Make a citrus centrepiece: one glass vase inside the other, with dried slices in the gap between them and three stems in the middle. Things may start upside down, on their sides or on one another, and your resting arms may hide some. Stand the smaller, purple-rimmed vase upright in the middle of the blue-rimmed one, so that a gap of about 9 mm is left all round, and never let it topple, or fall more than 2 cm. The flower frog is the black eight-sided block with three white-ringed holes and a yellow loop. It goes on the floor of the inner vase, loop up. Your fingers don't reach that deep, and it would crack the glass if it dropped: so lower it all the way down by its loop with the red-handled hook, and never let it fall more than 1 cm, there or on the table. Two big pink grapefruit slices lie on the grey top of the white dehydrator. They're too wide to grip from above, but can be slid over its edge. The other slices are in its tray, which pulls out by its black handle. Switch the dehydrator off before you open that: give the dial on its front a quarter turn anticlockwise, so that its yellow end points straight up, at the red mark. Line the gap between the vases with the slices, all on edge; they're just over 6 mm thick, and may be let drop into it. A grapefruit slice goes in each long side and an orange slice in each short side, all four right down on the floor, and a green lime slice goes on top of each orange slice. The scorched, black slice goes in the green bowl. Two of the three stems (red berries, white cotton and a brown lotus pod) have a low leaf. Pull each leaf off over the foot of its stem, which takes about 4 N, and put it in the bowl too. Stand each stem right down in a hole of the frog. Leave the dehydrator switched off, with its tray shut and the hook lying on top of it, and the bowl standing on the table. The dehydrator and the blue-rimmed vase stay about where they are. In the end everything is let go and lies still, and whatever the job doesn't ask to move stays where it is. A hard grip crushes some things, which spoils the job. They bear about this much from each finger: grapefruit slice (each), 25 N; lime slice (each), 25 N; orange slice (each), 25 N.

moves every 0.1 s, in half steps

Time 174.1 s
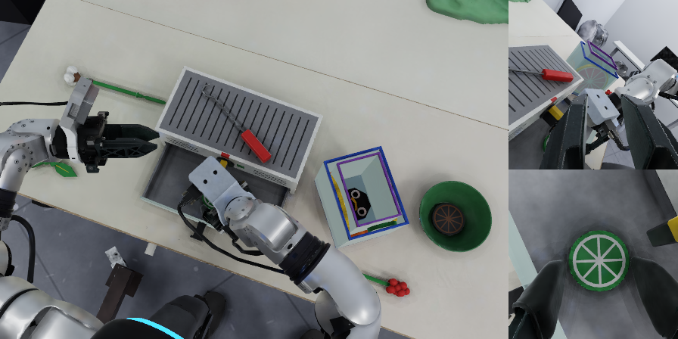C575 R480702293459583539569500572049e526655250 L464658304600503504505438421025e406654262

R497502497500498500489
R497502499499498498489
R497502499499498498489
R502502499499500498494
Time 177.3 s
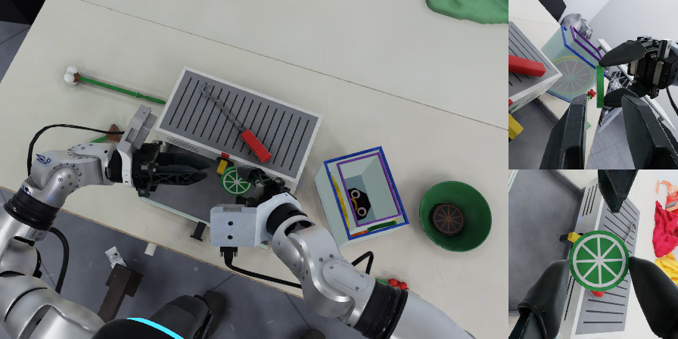C575 R491668292446560559501431572045e548634237 L481664295600498497497429429025e412663262

R509486509508498498500
R506492508
R506494508
R506494508
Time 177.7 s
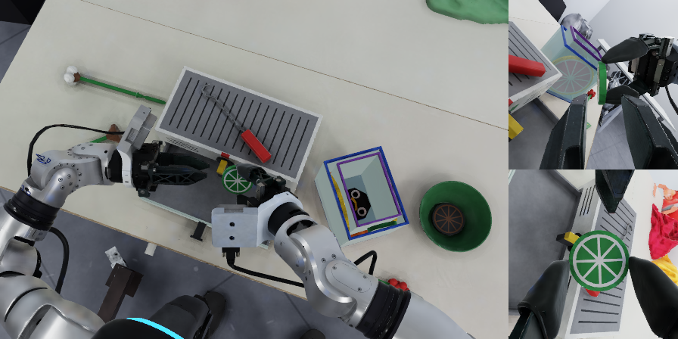C575 R491667293445559559500430571045e548633236 L481664295600498497497429429025e412663262

R506494508
R504494505
R502496504
R501496502
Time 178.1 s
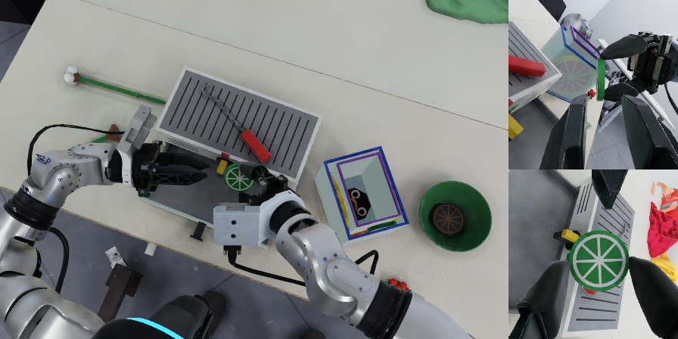C575 R492667293446559560501429570045e548633236 L481664295600498497497429429025e412663262

hold
hold
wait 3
L514500498
L530502497498500501500
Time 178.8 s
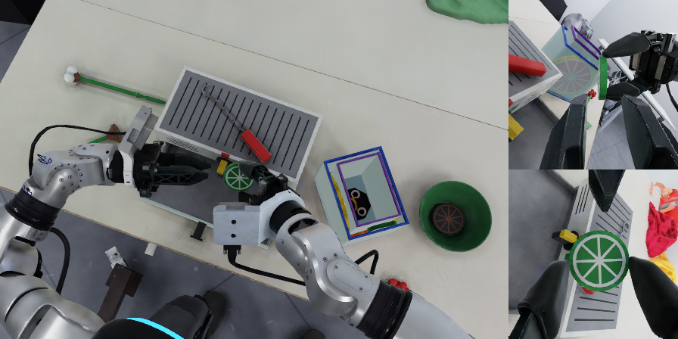C575 R492666293446559560501429570045e548633236 L483665295600499497497429429025e412664263

L547500496
L557500496
L544500495
L527502496
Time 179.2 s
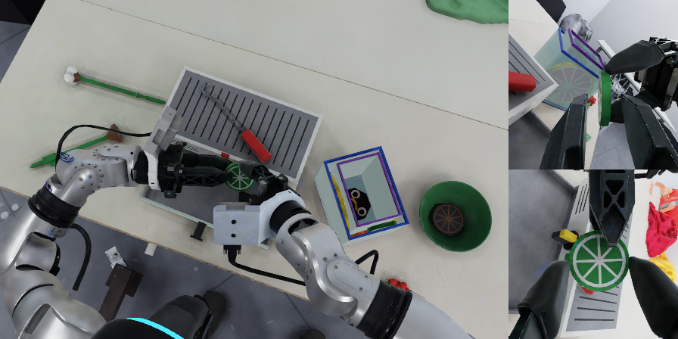C575 R492666293446559560501429570045e548633236 L491665295600499497497429430025e417667265

L510502498
L505498498
L502496499500500500494
L502496499500500500494
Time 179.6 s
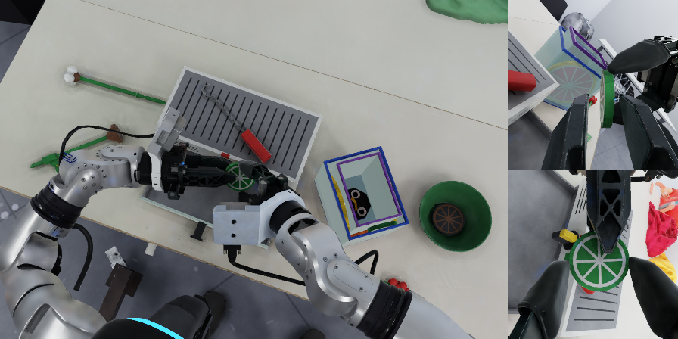C575 R492666294446559560501429570045e548633236 L491665295600500497498429430022e417667265

L502496499500500500489
L500496500502500499489
L500496500502500499491
L500496500502500499494
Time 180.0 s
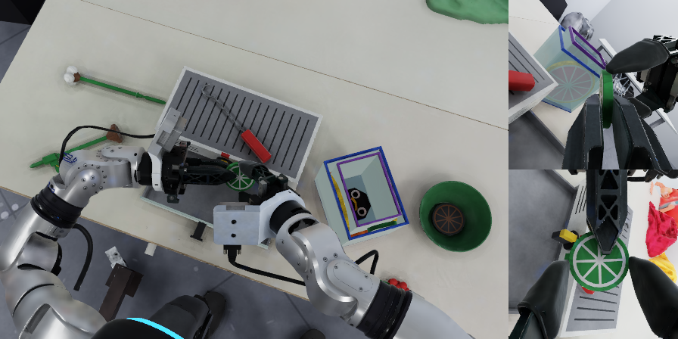C575 R492666294446559560501429570045e548633236 L492665295600500497498429430007e417667265

hold
hold
hold
hold
R500500500500500500515 L501498502500500500505
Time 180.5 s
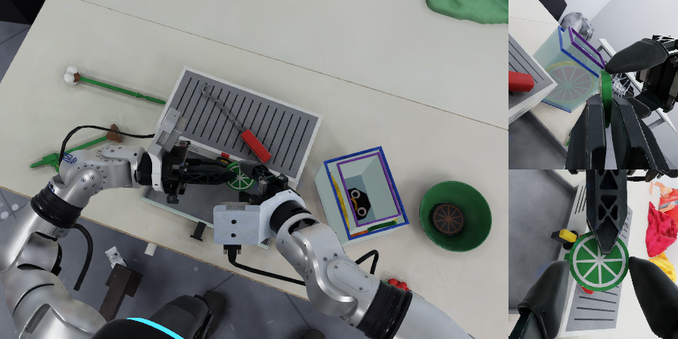C575 R492666294446559561501429570047e548633236 L492665295600499497498429430006e417667265

R500500500500500500515 L499498503
R500500500500500500511 L500500500
hold
hold
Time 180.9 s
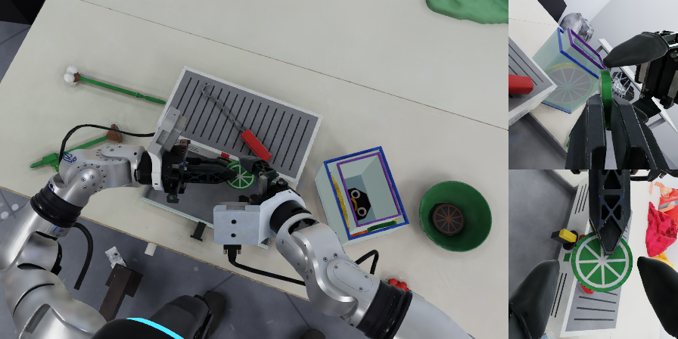C575 R492666294446559561501429570059e548633235 L492664295600499497497429429006e417667265

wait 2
R516484482 L491502500
R531468466 L483502501
R520482451491502515500 L494500516510498507500
R495508445484502532500 L511498533521496512500
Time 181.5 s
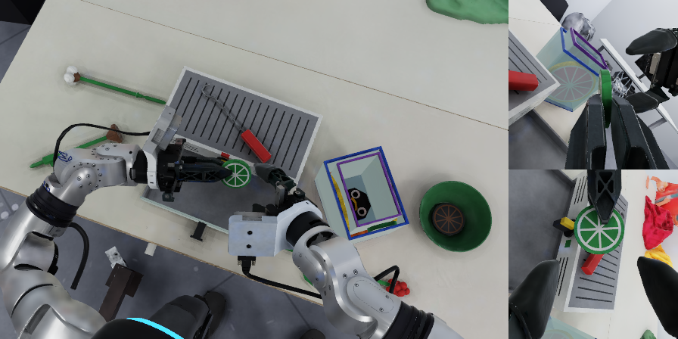C575 R497663289446558561505430571059e551632229 L490664296600501498499431428006e417666266

R474530448477504541500 L533498538531496519500
R468534455478506543500 L543504535531496523500
R459542459477506541494 L556500527531496525500
R455548459475508542494 L563500522530496526500
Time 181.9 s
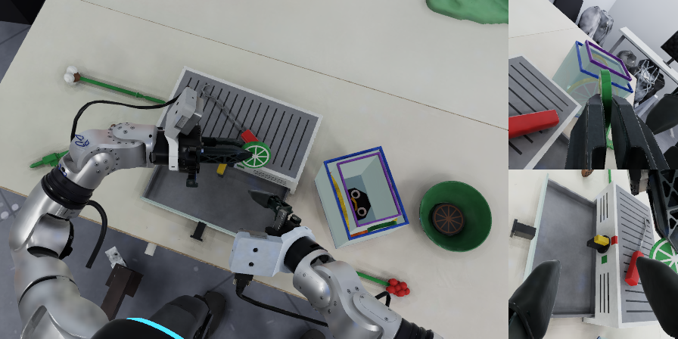C575 R493670282437552558523442578058e553637225 L497662302599511501506444417006e422664272

R449554460474508540489 L571498516530496526500
R447560461474510538489 L572498513529496524500
R461542472480506524489 L550502508519498518500
R463542471481510522489 L547504507519496518500
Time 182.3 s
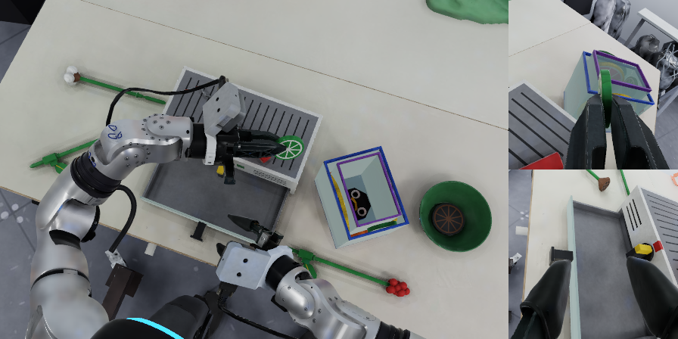C575 R485679276430545556540460582041e551648225 L509660304597523505514461409006e432661279

R461550467478514523489 L556498507523496520500
R462548465479512521489 L553494504521498517500
R463548467477516517489 L553500506520496519500
R460552466476522515489 L558500506521494521500
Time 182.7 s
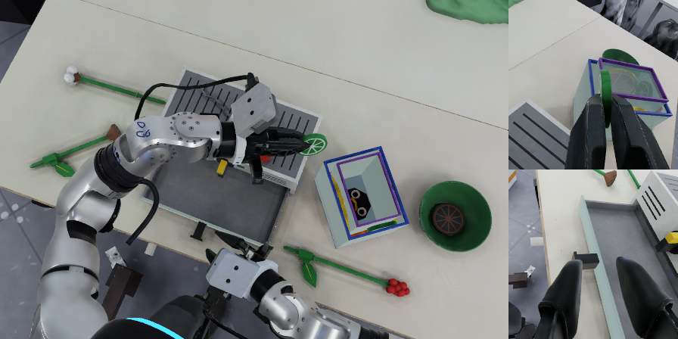C575 R480685273430542558551472581027e549655225 L517660305595530509518471406006e439658282

R463546467478518514489 L553496504519496518500
R473544475480518509489 L545502506520494519500
R476540480481518507490 L543504507519494518500
R470540478479518507492 L547500501519496518500
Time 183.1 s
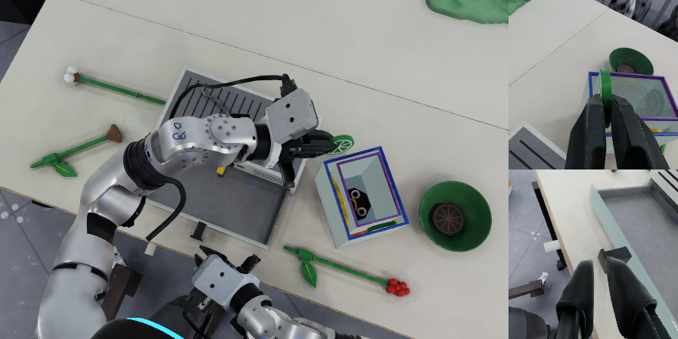C575 R474693269436543563564486575009e543665225 L527659304591539514522484404006e449654284

R480530481485512505500 L531502506515494513500
R484526485486510504500 L524504504512496512500
R486524489488510503500 L523502503511496510500
R482522490486508504500 L524500500511498510500
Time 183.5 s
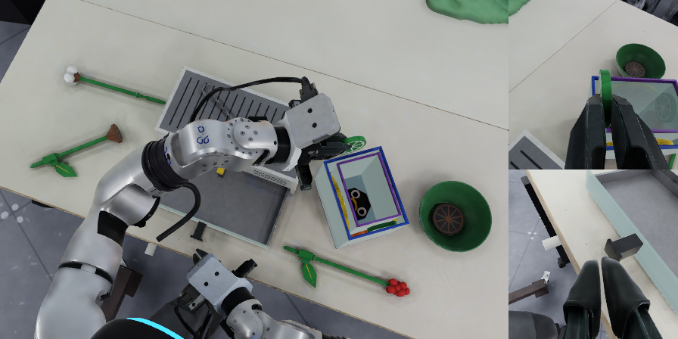C575 R473697269441547566571491570004e540669224 L532660304588544518524491403006e454652284

R485520491488506503500 L521500502510498508500
R487518491489506505500 L519498502512496508500
R488516492491506504500 L519496502512496508500
R486514493491506504500 L520496500512498508500
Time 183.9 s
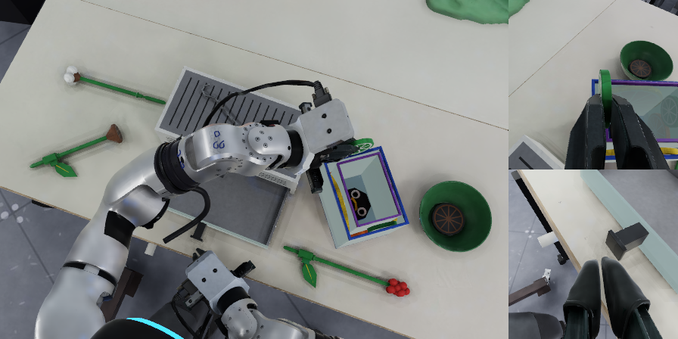C575 R472700270445549567575494566004e537671224 L534661304586547521526495404006e458651284

R485508491492504506500 L514496502510498507500
R486506489493500503500 L510496502508500503500
R488504488 L505492502
R487500486497496503500 L505490502
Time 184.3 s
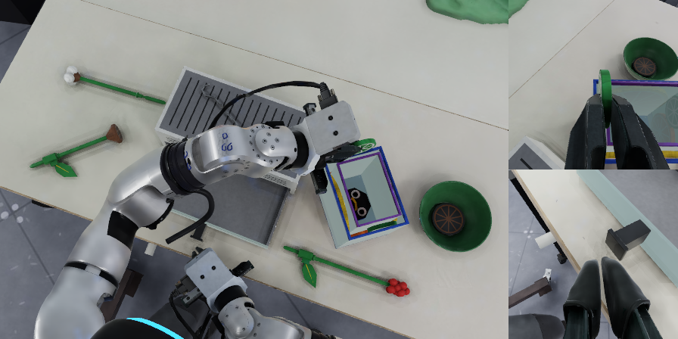C575 R472701271447550568577496564004e536672224 L535662305584549522527498404006e459650284

R487500486 L505488502
R487498486497496503500 L505488502
R487498486497496503500 L504492500
R491498491 L504496498
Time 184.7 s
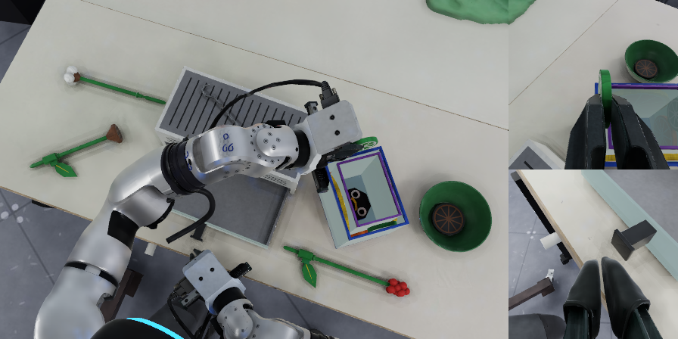C575 R471701269445550567576497565004e536672224 L536661305584548523527500404006e460649284

R495500494 L502496499
R498502496
hold
hold
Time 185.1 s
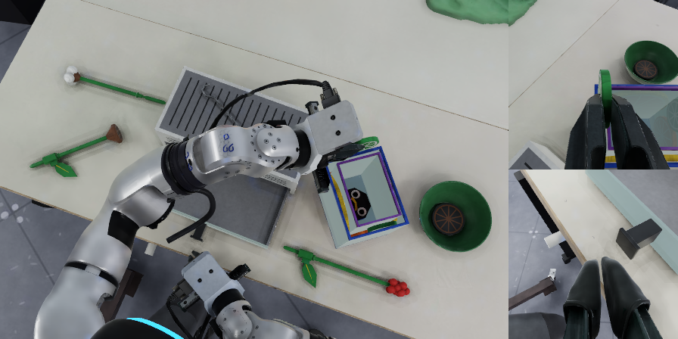C575 R470701269445550566576498565004e536672224 L536661305584548523527500404006e460649284

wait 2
R504498514 L502522499
R508498527 L504544498
R519498551 L503542497
R525498568 L503526492
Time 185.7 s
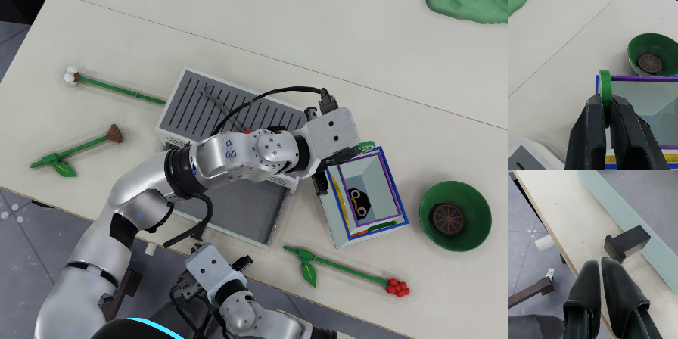C575 R472701273444551565575498566004e536671226 L536666305584549524527500404006e459652283

R529496577 L503522492
R534496583503506501500 L502534495
R534494579503506501500 L501530497
R532494574503506501500 L501518497
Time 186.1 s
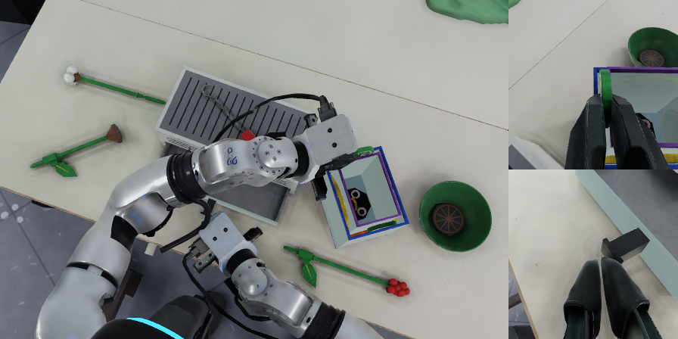C575 R475702284444551565575498566004e536669231 L536670304584548524527500404006e458655282

R527494560 L501510497
R524494553 L499508498
R521492545 L499508498
R520490544504504500500 L499506498
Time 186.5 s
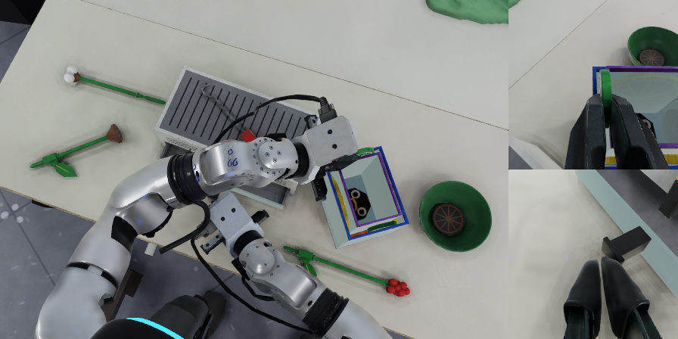C575 R478702291443552564575499566004e535667234 L537671304585548524527501404006e458655282

R517490538504504500500 L500506500
R516490535504504500500 L499506498
R515488533504504500500 L499504498
R516488530504504500500
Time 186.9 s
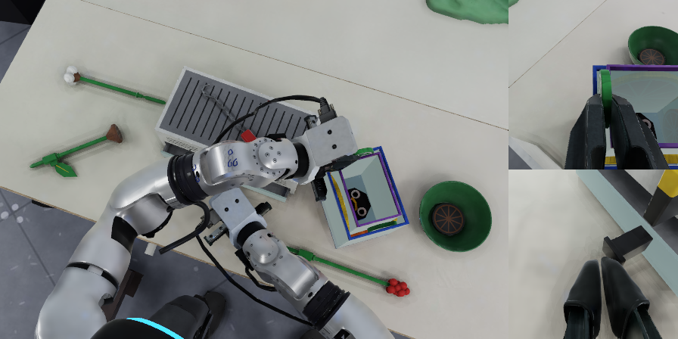C575 R479703294443552564575500567004e535666235 L537671304585548524527500404006e458655282

R516488530506504499500
R515488528506504499500
R513486525506504499500
R512486521506504499500
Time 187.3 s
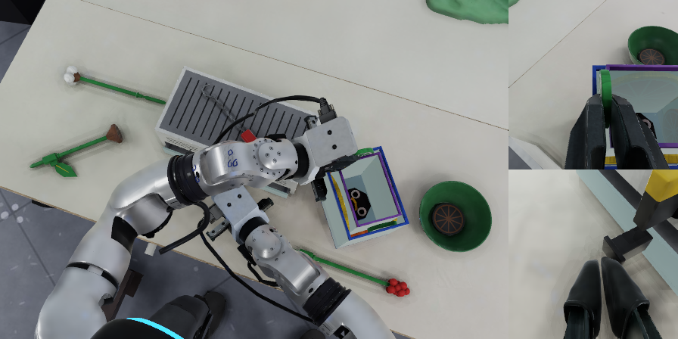C575 R479703295443551564574501567004e535666236 L537671304585548524527501404006e458655282

R511486519506506499500
R511486519506506499500
R511486519506504499500
R510486517506504499500
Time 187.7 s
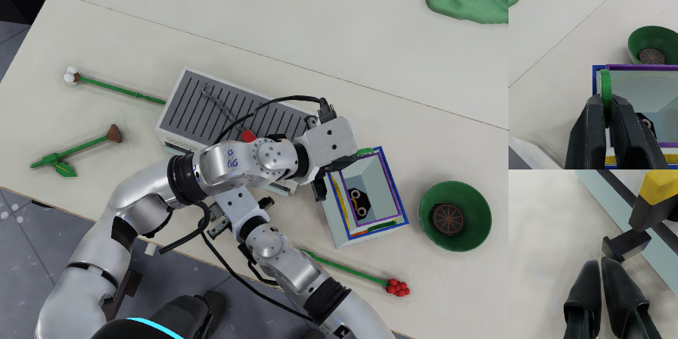C575 R480702296443551565575500566004e535666236 L537671304584548524527501404006e458655282

R508488514504504498500
R505492511
R502496505
R502498504
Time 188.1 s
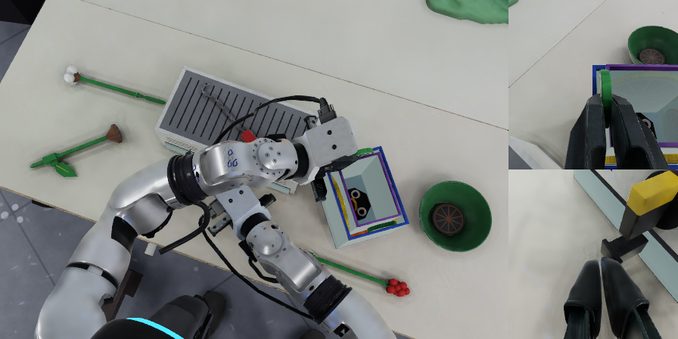C575 R480701297444551566576499565003e534666237 L537671304584548524527501404006e458655282

R502498504
hold
hold
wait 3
L500500500500498500514
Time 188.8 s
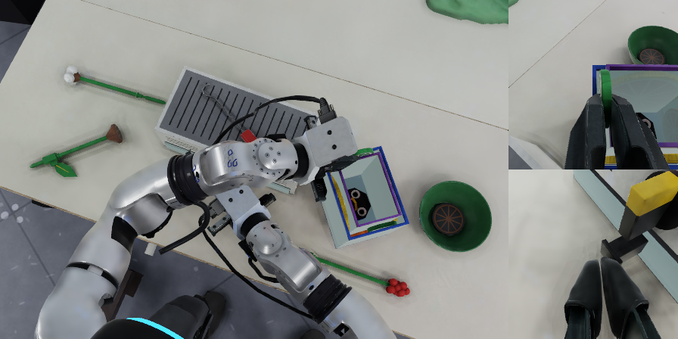C575 R480701297444551566576499565003e534666237 L536671304584548524527501404008e458655282

L500500500500498500512
L500500500500500500508
L503494501
L501494502
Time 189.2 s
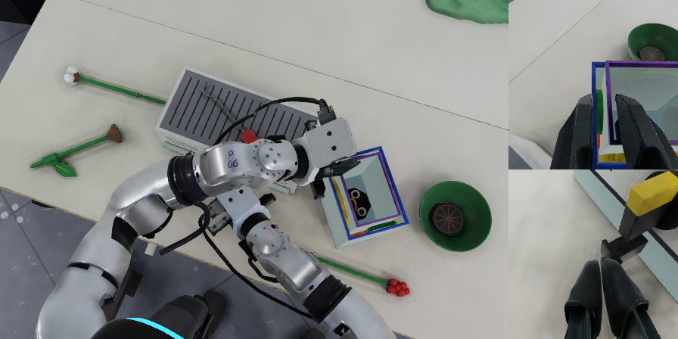C575 R480701297444551566576499565003e534666237 L536672304584549524527500404017e458656282

L502496504
R495488485 L488468499
R489478467 L478442495
R488478464 L476440491
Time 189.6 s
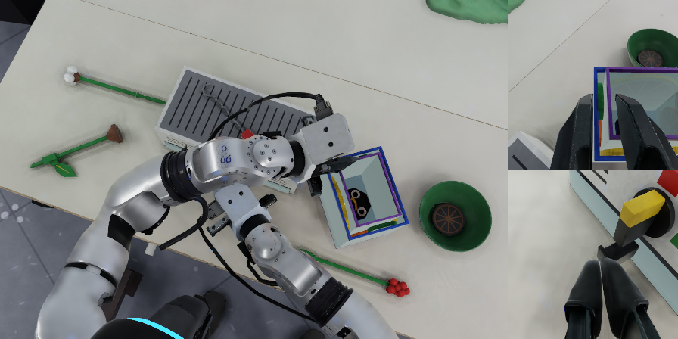C575 R481698297447549570578495562003e536665236 L534666304584548524527501404017e457654283

R497492455488486492500 L469456494487502491500
R507504448476476480500 L455472498475504483500
R523506445471472471500 L444474502467504476500
R523510441467472471500 L442474498465506472500
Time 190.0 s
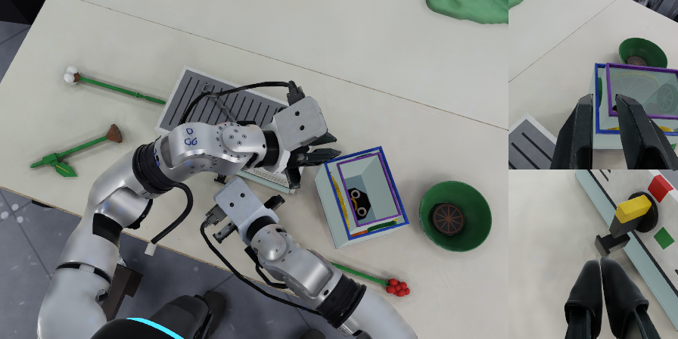C575 R484694294448557563573491568003e539660237 L528662304587545519527488404017e451654284

R532514439464474470525 L442474498466506469512
R536514439464474470525 L440474499466506469512
R541516440466476469514 L438472500466506469508
R545516440465478468500 L435472501466506469500
